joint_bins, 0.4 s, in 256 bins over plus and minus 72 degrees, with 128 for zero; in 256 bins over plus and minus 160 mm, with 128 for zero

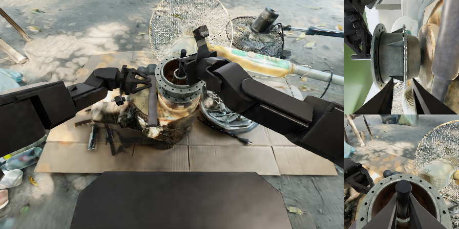R joints -40 28 64 -106 -45 -31 30, 604 -12 426, 76 54 -36, 57 -82 -3, 16. L joints 49 -27 -82 41 -20 34 74, 609 114 320, -5 -100 -5, 1 5 -100, 27. Torso joints 328. Base. Camera 219 23 760, 50 0 -87, 0 -100 0

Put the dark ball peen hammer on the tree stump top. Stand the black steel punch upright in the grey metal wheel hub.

129 128 128 130 128 129 126 1 128 128 128 128 128 128 128 72 128 128 128 128
